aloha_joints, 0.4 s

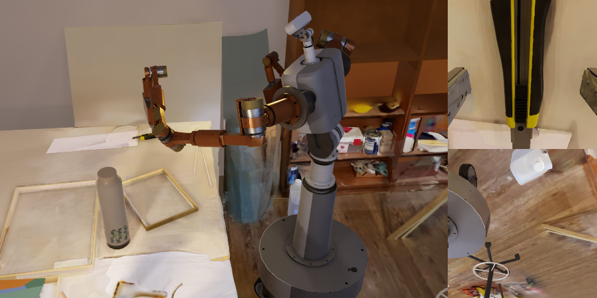R joints 127 -78 -67 -104 11 145 -4, 436 -456 -97, -31 -1 -95, 1 -100 1, 84. L joints 0 77 -46 -61 -57 109 84, 764 246 52, -1 0 -100, -72 69 0, 60. Base. Camera -492 1732 1246, 42 -71 -56, -86 -51 0
[0.006, 1.345, -0.807, -1.067, -1.001, 1.897, 1.460, 0.72, 2.214, -1.369, -1.162, -1.810, 0.190, 2.528, -0.073, 1.00, 0.000, 0.000, 0.000]

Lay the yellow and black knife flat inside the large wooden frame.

[0.029, 1.353, -0.804, -1.057, -0.983, 1.860, 1.452, 0.72, 2.214, -1.369, -1.162, -1.810, 0.190, 2.528, -0.073, 1.00, 0.000, 0.000, 0.000]
